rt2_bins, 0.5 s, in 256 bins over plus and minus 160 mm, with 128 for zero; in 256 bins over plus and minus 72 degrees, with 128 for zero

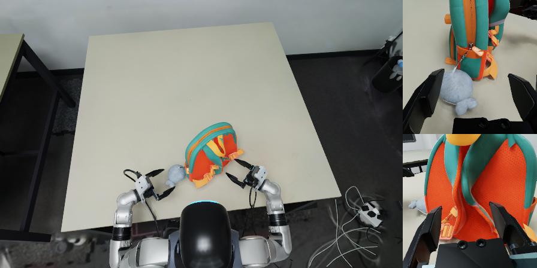R 293 -119 147, 56 83 1, 83 -56 0, 62. L 254 139 127, 54 -82 -21, -83 -55 2, 81. Camera 6 5 1004, 45 0 -89, -1 -100 0

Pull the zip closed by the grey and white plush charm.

0 128 128 128 128 127 128 62 128 128 128 128 128 128 0
